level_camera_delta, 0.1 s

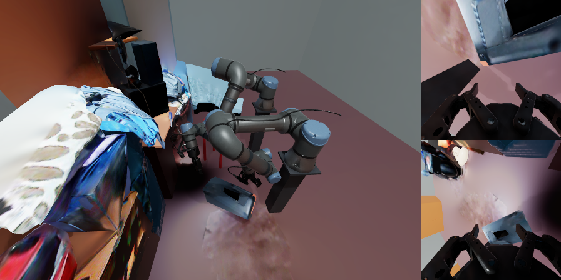R -75 814 608, 24 82 -53, -33 58 75, 88. L 304 997 643, 32 95 0, -67 22 71, 88. Camera 1183, 0 66 75, 100 0 0

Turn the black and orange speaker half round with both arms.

R514564463508483494500 L500500500500500500500
